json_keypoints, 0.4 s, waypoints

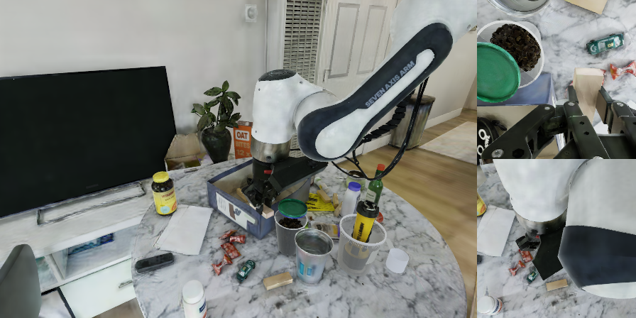R 598 200 198, 11 -5 -99, 16 99 -4, 25. Camera 267 607 601, 65 -62 -45, -70 -71 -2
{"arm": {"points": [584.5, 206.5, 316.6, 594.0, 177.8, 198.3, 601.4, 222.1, 196.7]}}

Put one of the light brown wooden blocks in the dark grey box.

{"arm": {"points": [684.1, 61.3, 321.6, 690.6, 51.3, 201.8, 687.1, 71.2, 201.6]}}
